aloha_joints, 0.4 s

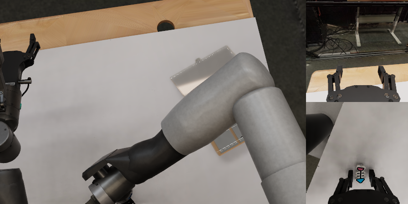R joints 81 -6 -126 -97 61 57 9, 196 59 34, 0 0 -100, 88 47 0, 34. L joints 0 10 1 -101 -9 27 -7, 571 220 216, 95 -15 -28, -16 -99 1, 72. Camera 99 3 1177, 26 -6 -96, -21 -98 0
[-0.006, 0.173, 0.015, -1.770, -0.158, 0.469, -0.126, 1.00, 1.406, -0.109, -2.200, -1.700, 1.068, 1.002, 0.163, 0.47]

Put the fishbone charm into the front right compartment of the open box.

[-0.006, 0.173, 0.015, -1.770, -0.158, 0.469, -0.126, 1.00, 1.431, -0.086, -2.179, -1.741, 1.082, 1.021, 0.160, 0.00]
